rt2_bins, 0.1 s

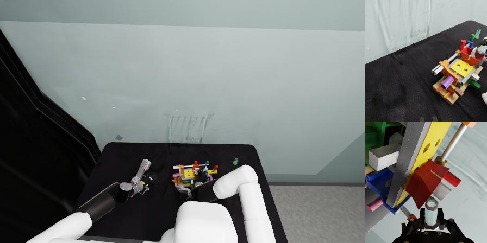R 514 -66 157, 92 -21 -34, 40 47 78, 20. L 432 235 177, 66 -42 -62, -54 -84 0, 13. Camera -79 65 1197, 70 2 -71, 5 -100 3

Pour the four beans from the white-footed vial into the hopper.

0 128 126 128 130 129 126 255 128 128 128 128 128 128 206
